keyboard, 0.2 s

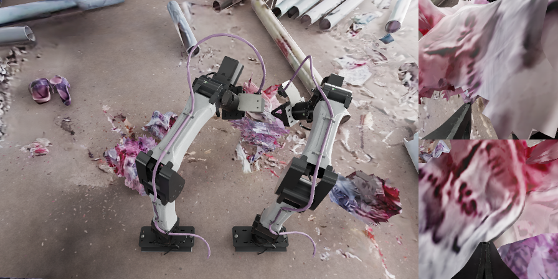R 231 592 500, -56 67 50, 76 16 63, 0. L 115 575 503, 50 77 39, -5 48 -87, 32. Camera 915, 0 84 55, 100 0 0

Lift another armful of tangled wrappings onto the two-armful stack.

R> d25 f10 w17 e1 L> d24 f10 w21 e2
